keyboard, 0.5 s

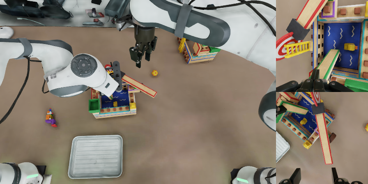R 25 581 439, -1 97 -25, 65 20 74, 57. L -159 717 406, -3 94 35, 14 35 -93, 0. Camera 904, 0 89 45, 100 -1 0

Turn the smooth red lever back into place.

R> a8 f74 s13 i4 q6 l8 L> a29 r5 s4 x1
